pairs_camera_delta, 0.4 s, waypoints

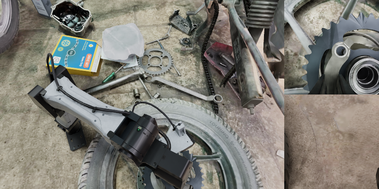R 303 552 219, 42 27 87, 43 78 -45, 98. L 70 184 547, 38 33 87, 50 71 -49, 15. Camera 771, 0 -51 -86

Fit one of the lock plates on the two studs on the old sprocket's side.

R: position x=+0 y=+0 z=+0 rotation rx=+0.0 ry=+0.1 rz=+0.0 | L: position x=+0 y=+13 z=+2 rotation rx=-0.4 ry=-0.2 rz=+0.2 grip=-4
